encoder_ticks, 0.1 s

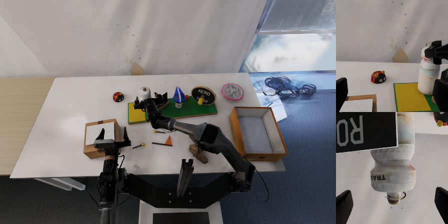R joints 63 131 -109 -79 41 -85, 410 173 198, 89 29 -34, -31 95 0, 96. L joints 2 0 0 -2 5 2, 186 310 225, 100 7 -2, 7 -100 -3, 99. Camera -196 46 966, 55 1 -84, 0 -100 -1
2765,3534,811,1148,2518,1086,96,2073,2052,2046,2027,2107,2070,99

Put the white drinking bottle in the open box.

2765,3535,810,1148,2518,1086,94,2073,2052,2046,2027,2107,2070,99
